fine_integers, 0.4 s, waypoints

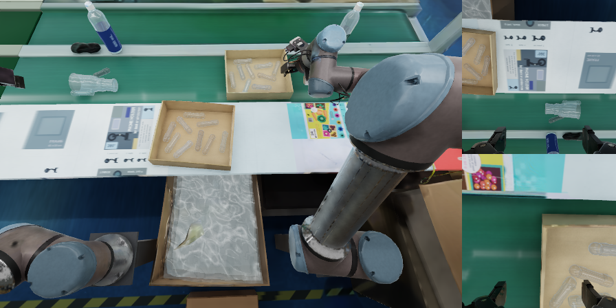R 714 -324 84, 43 1 -90, -2 100 0, 88. L 370 454 436, 49 2 -87, -1 100 2, 88. Camera 69 -8 777, 36 -3 -93, -3 -100 2
71358,-32394,8418,-263,26965,118,8760,37018,45363,43556,-42,26255,255,8760

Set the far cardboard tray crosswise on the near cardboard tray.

71320,-32436,8407,-261,26958,115,8760,48899,38896,45314,-61,26390,131,8760
